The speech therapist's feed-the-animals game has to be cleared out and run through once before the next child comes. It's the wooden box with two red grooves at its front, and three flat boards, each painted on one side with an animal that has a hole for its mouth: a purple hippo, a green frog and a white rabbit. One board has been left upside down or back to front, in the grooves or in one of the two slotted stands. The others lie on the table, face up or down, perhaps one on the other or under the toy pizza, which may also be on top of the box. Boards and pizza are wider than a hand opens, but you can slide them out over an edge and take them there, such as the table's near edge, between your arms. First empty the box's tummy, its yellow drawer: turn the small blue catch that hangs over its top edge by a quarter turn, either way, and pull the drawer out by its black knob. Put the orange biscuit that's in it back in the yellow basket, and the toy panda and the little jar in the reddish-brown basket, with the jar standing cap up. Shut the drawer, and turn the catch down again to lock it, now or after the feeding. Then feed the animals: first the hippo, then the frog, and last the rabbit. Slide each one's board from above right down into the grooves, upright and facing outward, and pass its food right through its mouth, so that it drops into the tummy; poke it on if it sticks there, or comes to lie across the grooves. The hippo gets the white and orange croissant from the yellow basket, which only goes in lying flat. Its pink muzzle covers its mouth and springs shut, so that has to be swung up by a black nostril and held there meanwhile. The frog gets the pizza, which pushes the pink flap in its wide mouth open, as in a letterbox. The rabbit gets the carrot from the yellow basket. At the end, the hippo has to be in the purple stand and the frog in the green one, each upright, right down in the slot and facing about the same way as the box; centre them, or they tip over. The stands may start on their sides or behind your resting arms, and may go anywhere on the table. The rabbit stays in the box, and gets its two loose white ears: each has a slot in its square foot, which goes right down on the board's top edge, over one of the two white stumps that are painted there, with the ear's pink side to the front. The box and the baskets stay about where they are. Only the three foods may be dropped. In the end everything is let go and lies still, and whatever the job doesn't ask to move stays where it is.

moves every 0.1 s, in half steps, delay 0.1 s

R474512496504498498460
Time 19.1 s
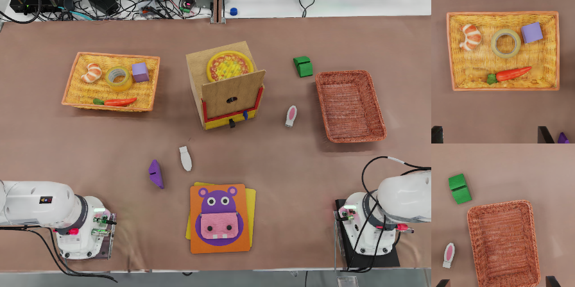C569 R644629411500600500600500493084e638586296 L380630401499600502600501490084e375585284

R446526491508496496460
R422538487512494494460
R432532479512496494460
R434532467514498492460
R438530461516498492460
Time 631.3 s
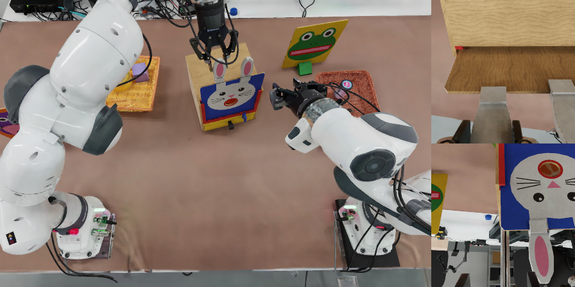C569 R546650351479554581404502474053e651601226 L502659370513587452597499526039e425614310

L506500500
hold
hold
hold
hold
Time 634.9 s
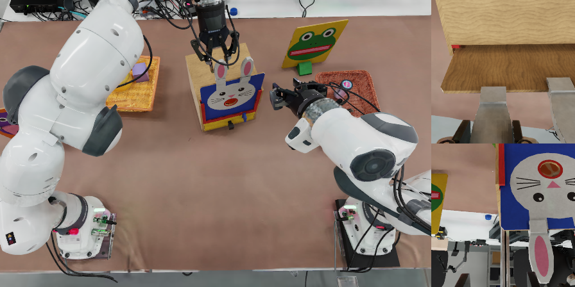C569 R546650351479554581404502474053e651601226 L503660369514586451597499526039e425613309

L502522502
L502518502
L502512502
L502508502
L502506502
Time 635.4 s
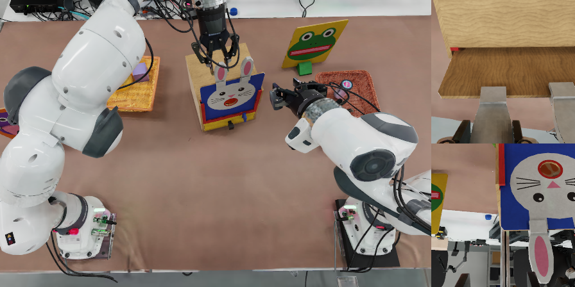C569 R546650351479554581404502474053e651601226 L503662369514586451597499526039e426614309

L502504502
L502504502
L502504502
L502504502
L502504502
L502504502
L502504502
L502504502
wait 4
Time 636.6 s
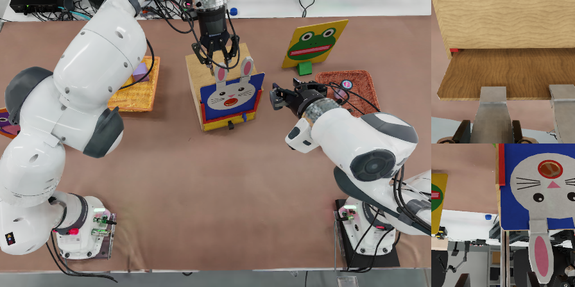C569 R546650351479554581404502474053e651601226 L503663369514586451597499526039e426614309

hold
L500502502
L500506502
L500512500
L500514500
L500512498
L500510498
L500510498
L500510498
L500510498
L500510498
L500510498
L500510498
L500510498
L500510498
L500510498
L500510498
L500510498
L500510498500500500517
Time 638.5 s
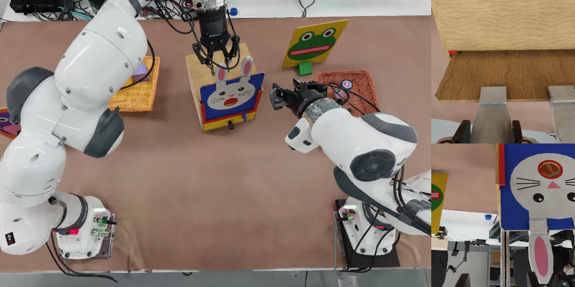C569 R546650351479554581404502474053e651601226 L503664370514586452597499525039e426614309

L500510498500500500517
L500510498500500500517
L498510498500500500513
L496500498
L496492500
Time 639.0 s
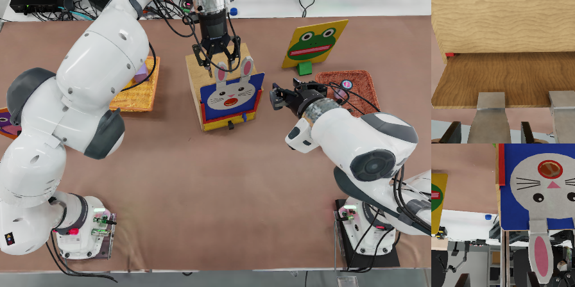C569 R546650351479554581404502474053e651601226 L504666369514586451597499525056e426614308

L494488502
L496488502
L496488500
L498488498
L498490496
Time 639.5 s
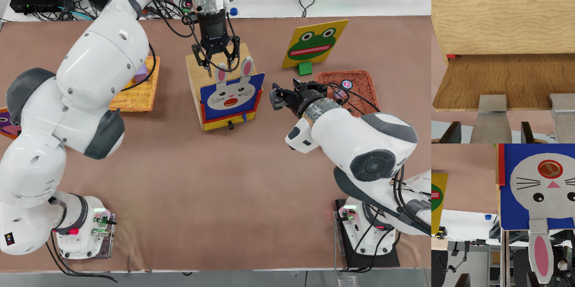C569 R546650351479554581404502474053e651601226 L503666370514586452597499525056e426614308

L498492496
L500496498
hold
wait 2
L496480510
L492460522
